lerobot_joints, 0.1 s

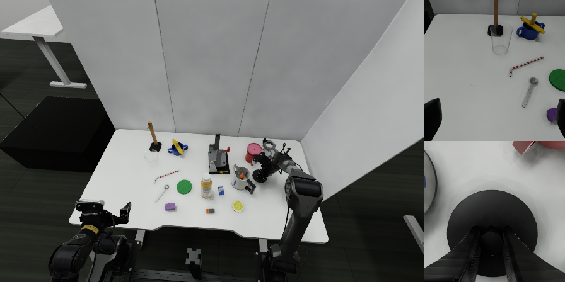R joints -3 118 -73 15 41 -62, 413 -293 40, 18 21 -96, 72 -69 -1, 19. L joints 0 1 -26 1 62 -3, 113 309 243, 83 2 -56, 4 -100 2, 101. Camera -116 -43 938, 63 3 -77, 8 -100 3
{"right_j1.pos": -2.8, "right_j2.pos": 118.1, "right_j3.pos": -73.3, "right_j4.pos": 15.4, "right_j5.pos": 41.3, "right_j6.pos": -62.2, "right_grip.pos": 19, "left_j1.pos": 0.0, "left_j2.pos": 0.7, "left_j3.pos": -26.0, "left_j4.pos": 1.4, "left_j5.pos": 61.6, "left_j6.pos": -3.4, "left_grip.pos": 100}

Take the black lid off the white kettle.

{"right_j1.pos": -3.5, "right_j2.pos": 120.1, "right_j3.pos": -72.4, "right_j4.pos": 17.8, "right_j5.pos": 38.9, "right_j6.pos": -64.6, "right_grip.pos": 2, "left_j1.pos": 0.0, "left_j2.pos": 0.7, "left_j3.pos": -26.0, "left_j4.pos": 1.4, "left_j5.pos": 61.6, "left_j6.pos": -3.4, "left_grip.pos": 100}
